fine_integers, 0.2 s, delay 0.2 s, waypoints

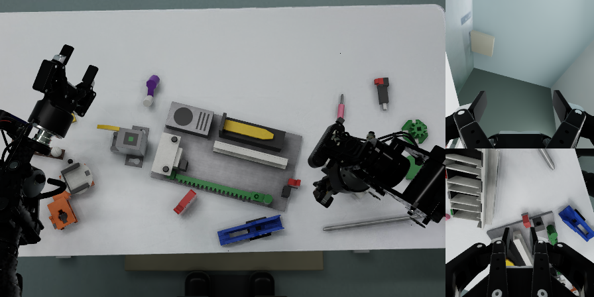R 355 -185 120, 7 20 -98, -83 56 5, 33. L 586 297 240, 91 -41 4, 9 29 95, 88. Camera 186 27 1243, 21 0 -98, -1 -100 0
35508,-18489,12040,-13847,26319,2146,3259,58572,29663,24018,11748,10395,6658,8840

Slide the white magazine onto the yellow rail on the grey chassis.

38114,-24175,11756,-11797,28893,337,3272,58572,29664,24018,11748,10395,6658,8840
